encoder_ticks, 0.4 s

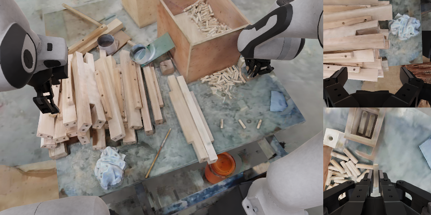R joints 0 11 -11 -141 5 153 -3, 471 -397 80, 0 1 -100, -85 -53 -1, 8. L joints 0 -41 0 -153 0 114 45, 337 299 315, 2 1 -100, -100 1 -2, 85. Camera -67 72 882, 48 -8 -87, -18 -98 -1
2049,2178,1919,440,2108,3784,2018,8,2045,1582,2048,306,2051,3342,2559,85

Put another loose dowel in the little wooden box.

2017,2292,1892,607,2156,3724,2116,0,2045,1582,2048,306,2051,3342,2559,85
